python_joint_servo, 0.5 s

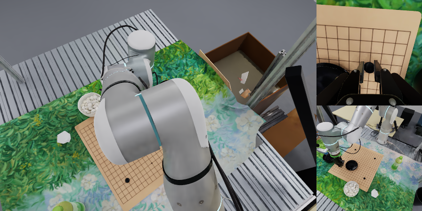R joints -4 -40 -7 95 13 45 -26, 631 -190 36, 0 7 -100, 16 -99 -7, 19. Camera 146 -1 996, 39 -24 -89, -52 -85 0
arm.servo_j([-0.065, -0.697, -0.118, 1.664, 0.223, 0.780, -0.454])
arm.gripper.move(0.019)

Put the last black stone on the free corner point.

arm.servo_j([-0.065, -0.724, -0.118, 1.672, 0.233, 0.806, -0.456])
arm.gripper.move(0.034)
